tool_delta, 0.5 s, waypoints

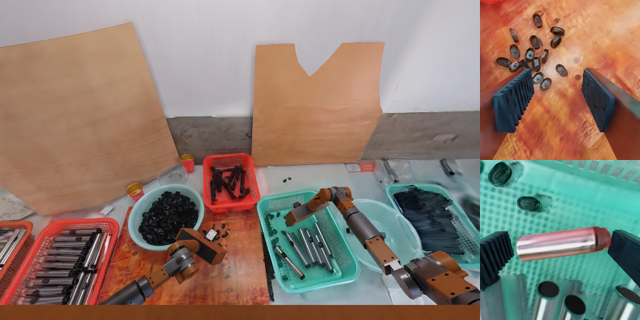R 246 917 503, -12 97 22, 89 1 45, 87. L -107 869 370, 25 88 41, 84 1 -54, 44. Base. Camera 946, 0 73 69, 100 1 0

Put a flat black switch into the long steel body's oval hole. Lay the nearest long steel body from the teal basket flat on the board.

R455451445509487490477 L498519502530500442501 B500500500
